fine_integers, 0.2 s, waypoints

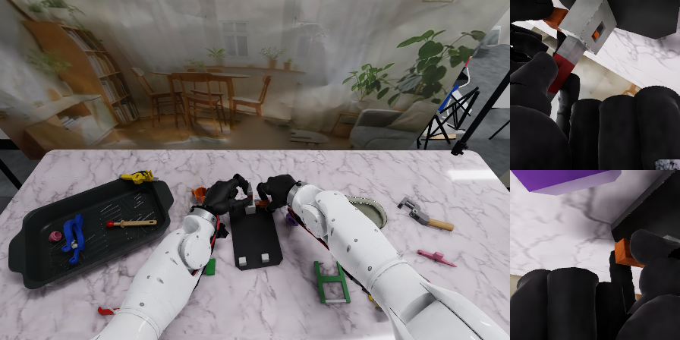R 585 -43 30, -9 51 -85, -99 -16 1, 13, tips -12 -137 183, 2 -159 189, -24 -135 99, -2 -129 88, 10 -129 84. L 578 2 79, 20 -95 -24, 98 21 -2, 12, tips -8 146 194, 3 158 182, -23 135 90, -9 132 79, 7 126 76. Camera 96 -11 705, 68 0 -73, 0 -100 1
58514,-4304,2992,-20801,17715,5882,1286,-1218,-13706,18304,192,-15901,18907,-2377,-13482,9868,-248,-12918,8825,1036,-12873,8425,57813,187,7920,12053,15069,-9577,1198,-802,14621,19362,258,15768,18158,-2263,13460,8968,-948,13214,7922,681,12588,7580

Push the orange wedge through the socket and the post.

58385,-3508,2992,-20791,17712,5892,0,-1256,-13713,18311,180,-15928,18926,-2377,-13482,9867,-250,-12919,8823,1036,-12873,8425,57814,194,7919,12049,15070,-9576,0,-817,14624,19364,223,15855,18226,-2263,13460,8968,-949,13215,7922,680,12588,7579
